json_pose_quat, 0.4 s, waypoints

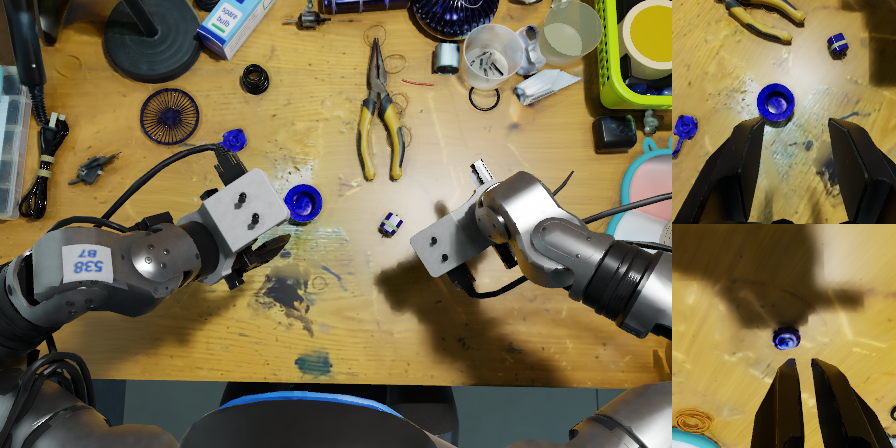R 249 -167 49, 9 -4 -100, 83 55 5, 9. L 225 66 142, 36 -51 -78, -84 -55 -3, 36. Camera 137 -1 714, 15 0 -99, 3 -100 0
{"right": {"position": [0.249, -0.167, 0.049], "rotation": [0.049, 0.472, 0.880, 0.004], "gripper": 0.009}, "left": {"position": [0.225, 0.066, 0.142], "rotation": [0.147, 0.827, -0.452, 0.300], "gripper": 0.036}}

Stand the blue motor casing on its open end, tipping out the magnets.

{"right": {"position": [0.252, -0.142, 0.053], "rotation": [-0.131, 0.562, 0.804, 0.142], "gripper": 0.010}, "left": {"position": [0.208, -0.007, 0.083], "rotation": [0.155, 0.845, -0.351, 0.373], "gripper": 0.035}}
